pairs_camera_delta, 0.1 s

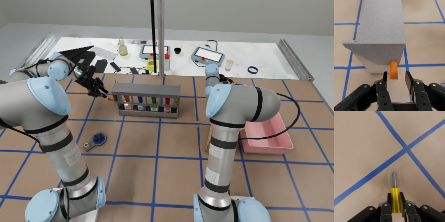R 346 -75 1231, 31 51 80, 76 38 -53, 18. L -368 -102 1055, 63 52 58, -6 77 -63, 36. Camera 949, 1 -63 -78

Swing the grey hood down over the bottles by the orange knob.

R: position x=-31 y=+9 z=-15 rotation rx=-6.5 ry=-17.6 rz=-12.1 grip=-18 | L: position x=+0 y=+0 z=+0 rotation rx=+0.1 ry=+0.0 rz=+0.0 grip=+1
